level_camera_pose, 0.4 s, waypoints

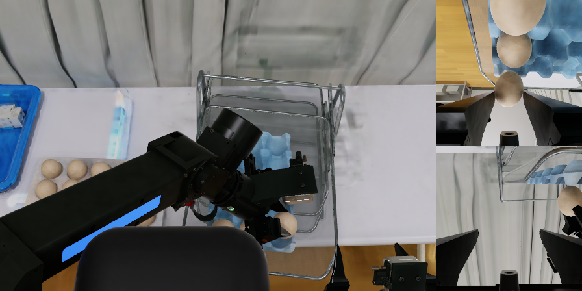R 235 613 264, -5 12 99, -100 -1 -5, 86. L 116 633 324, 67 74 2, -3 0 100, 40. Camera 856, 2 80 59, 100 -3 0
R559653316495512599400499495086 L529658331567574502497500600040

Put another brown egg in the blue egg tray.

L529666331567575501497501600033
